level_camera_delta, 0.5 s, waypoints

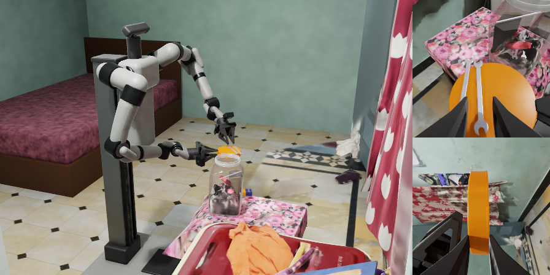R 44 766 1892, 98 2 20, -2 100 0, 20. L 115 725 1927, 29 53 -80, -94 0 -33, 25. Camera 950, 0 34 94, 100 0 0

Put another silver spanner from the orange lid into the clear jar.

R501497501500500500486 L490502521493490499502
